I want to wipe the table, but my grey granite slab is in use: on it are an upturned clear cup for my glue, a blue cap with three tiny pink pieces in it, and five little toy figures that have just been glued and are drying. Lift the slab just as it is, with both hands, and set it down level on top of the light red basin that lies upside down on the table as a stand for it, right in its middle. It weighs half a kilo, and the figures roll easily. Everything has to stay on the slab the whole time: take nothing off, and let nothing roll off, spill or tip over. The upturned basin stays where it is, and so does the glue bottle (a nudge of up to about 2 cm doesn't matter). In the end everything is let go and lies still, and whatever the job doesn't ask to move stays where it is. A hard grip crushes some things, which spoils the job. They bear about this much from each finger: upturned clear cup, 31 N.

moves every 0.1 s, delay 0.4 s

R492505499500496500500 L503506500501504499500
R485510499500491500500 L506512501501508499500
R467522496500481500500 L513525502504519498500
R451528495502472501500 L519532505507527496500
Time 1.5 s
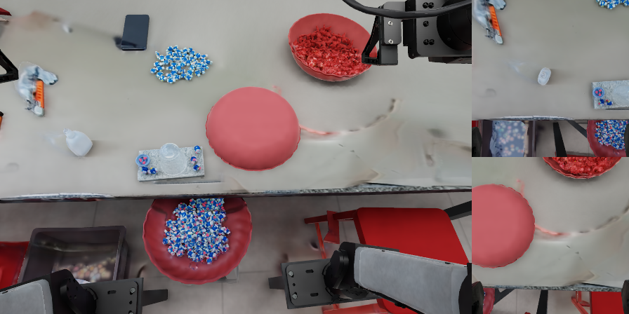C564 R564566324496589545600500508098 L423567309498589546600499507098

R437534494504463502500 L524539506510535495500
R432536496505459503500 L527540510513540494500
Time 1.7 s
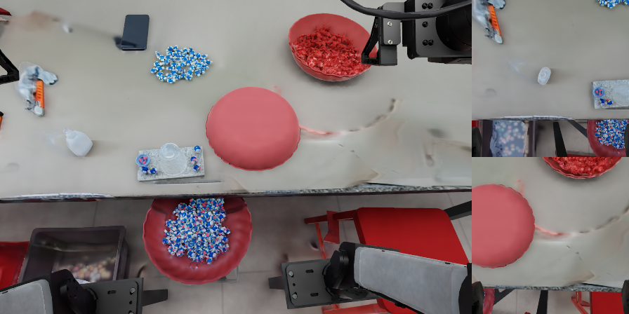C564 R564567324496589545600500509098 L423569309498589545600499506098

R429537498506457503500 L529541513515544494500
R427538500506456504500 L530540514517545494500
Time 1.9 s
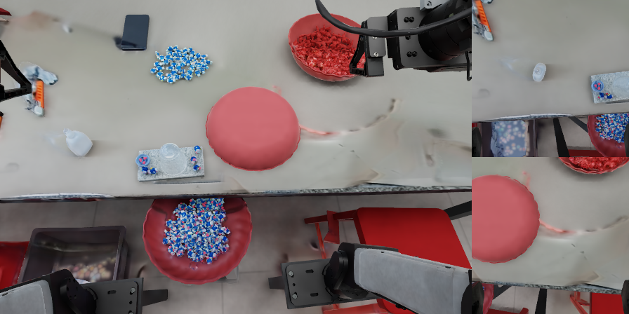C564 R559572323492590542598500517098 L425574308503590543600497498098

R428539500506456504500 L530540514517546493500
R428541500506456505500 L530542513517546492500
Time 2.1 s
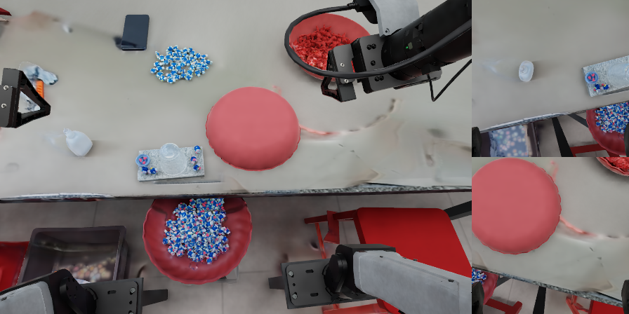C564 R550580321484591539594501535098 L428583307513590542598493483098

R429545500505456505500 L530545512516546492500
R429547498504455505500 L530546510516545491500
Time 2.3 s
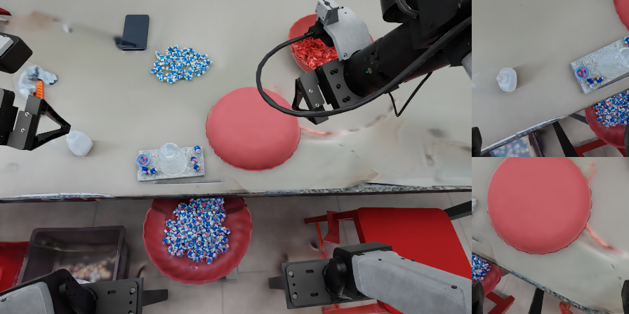C564 R539587320476591534583502555098 L432591308525588541593490464098

R432547498504456506500 L530544508516545491500
R435548497504456506500 L530543507516544491500
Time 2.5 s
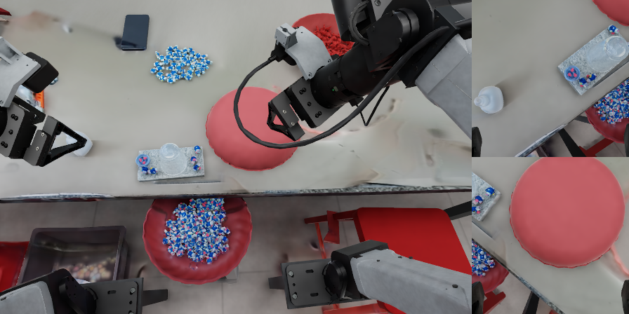C564 R528595319468590528569502572098 L436599309537585538582490444098

R445545495504460506500 L530538504514540491500
R452542494504463506500 L527533502513536491500
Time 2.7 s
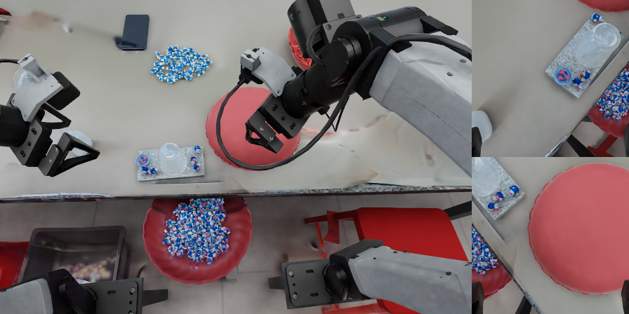C564 R518603319463590520552502585098 L440608310547582532568489428098

R466531494503471506500 L522523500510527492500
R476522495502477506500 L517514500509520492500
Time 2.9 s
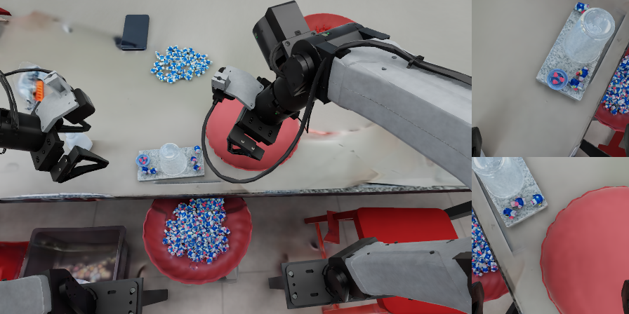C564 R508612319459590512532503595098 L442617311556579524552490415098

R485509495501485505500 L513503500507512493500
R489502495500490505500 L510497501505507494500
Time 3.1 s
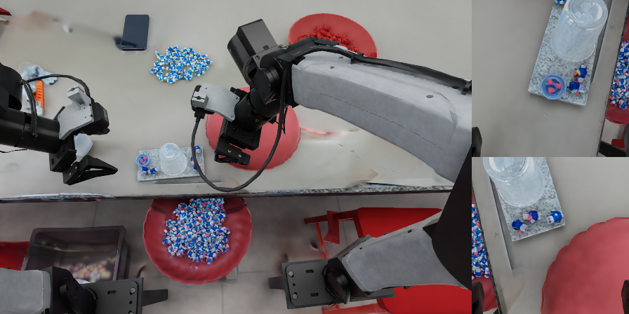C564 R500621318457590504514502599098 L446624312562577516533493406098

R491498494499494504500 L509495500502504494500
R493499493498495503500 L509494499500503494500
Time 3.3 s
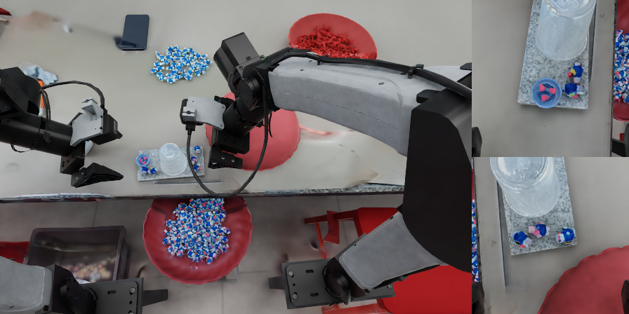C564 R496627318455590499501501600098 L448629312565575510520496402098

R494499492497496502500 L509494499499502494500
R494499492496496502500 L509495499499501494500
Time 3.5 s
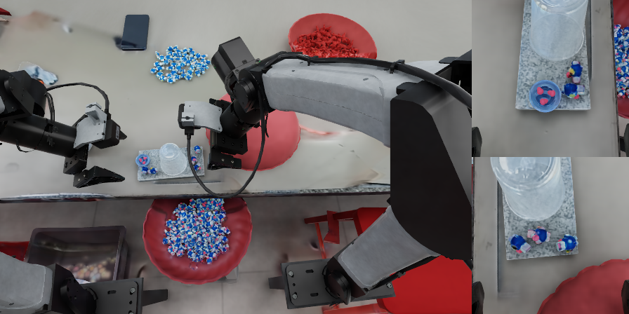C564 R495628319454589498495499600098 L449631312566575509514499401098

R495500492496497502500 L508496497498501495500
R497499495497498501500 L506497496498500496500
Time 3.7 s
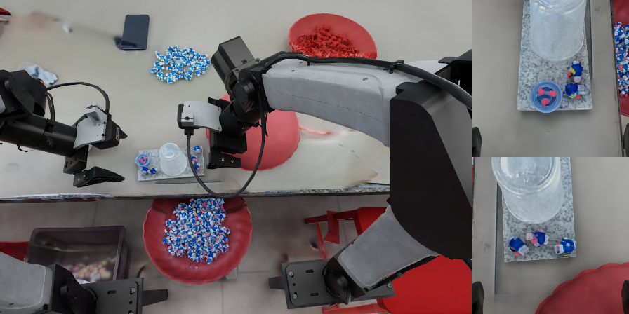C564 R494628319454589499493498600098 L449631312566575509513501401098

R498498498 L503498497498500498500
L501499498
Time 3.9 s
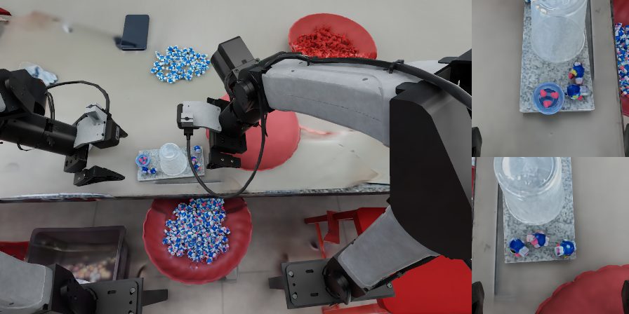C564 R494628319453588498492498600098 L449630313567574509512502401098

hold
hold
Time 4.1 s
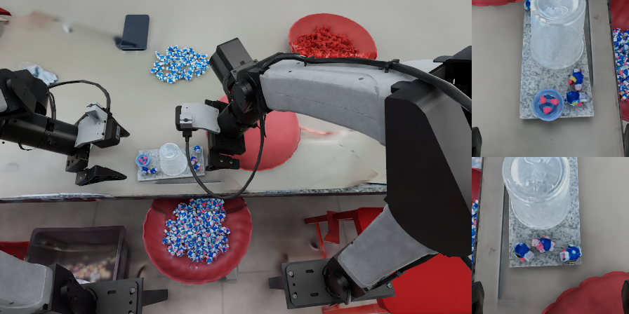C564 R493629318452588496490499600098 L451630313569572509511501401098

hold
hold
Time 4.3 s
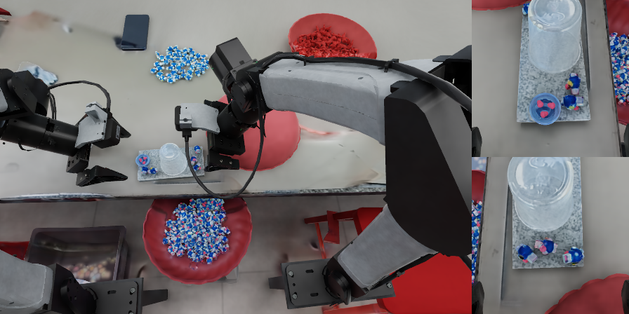C564 R492628317451587495490500599098 L451629312570571508511500401098

hold
hold
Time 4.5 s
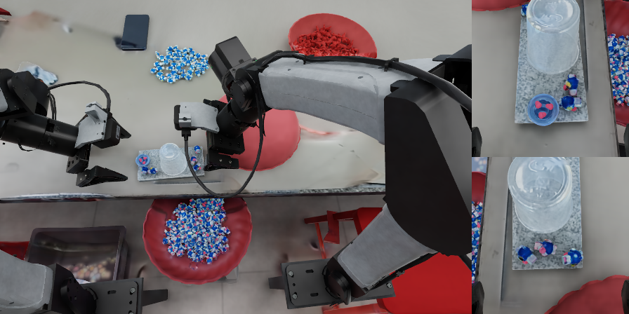C564 R492628317451587495489500599098 L451629312570571508511500401098

R496507500 L502507502
R491513499 L504513503
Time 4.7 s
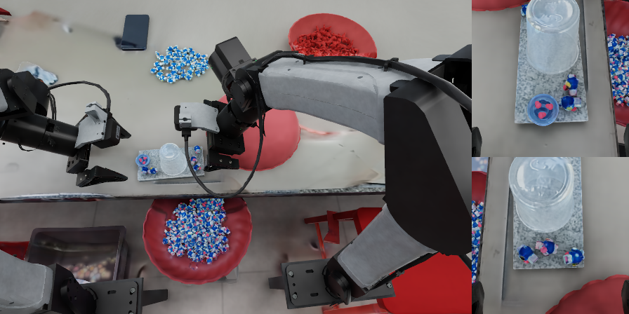C564 R492628317452587494489501599098 L451629312570571508511499401098

R486520498 L507520504
R484524499501500500500 L508524503
R490519500 L506519501
R492519501 L506517502
R493517501501503499500 L506515503
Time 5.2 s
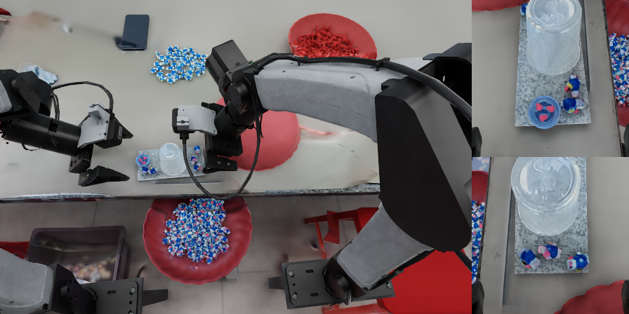C564 R491630316452587493488501599098 L452631313570571507510500401098

R492518500501503499500 L507515501
R494518499501503499500 L508514500
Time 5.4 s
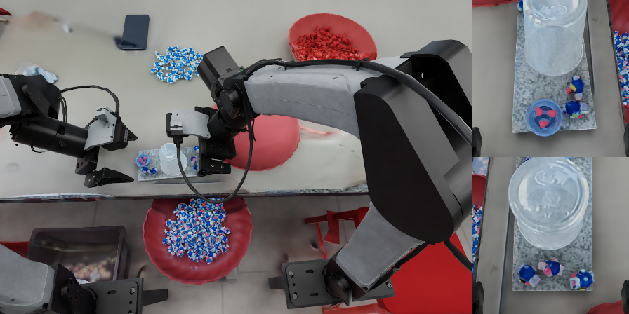C564 R488633316452587492486501599098 L454634313570571506509499400098

R496515500501503499500 L507511500
R498514500501503498500 L507510500
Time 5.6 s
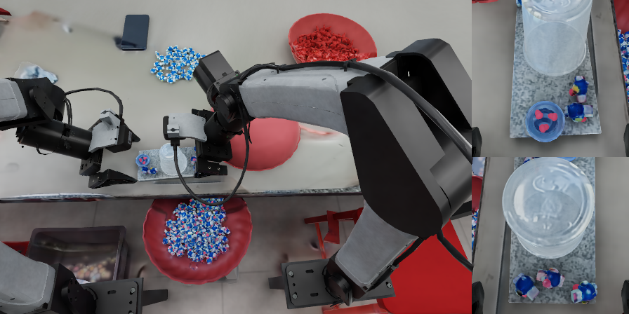C564 R486635316451587492486501599098 L454636313570571507510500400098

R499513500501503498500 L506509500
R500512500501503498500 L506509499
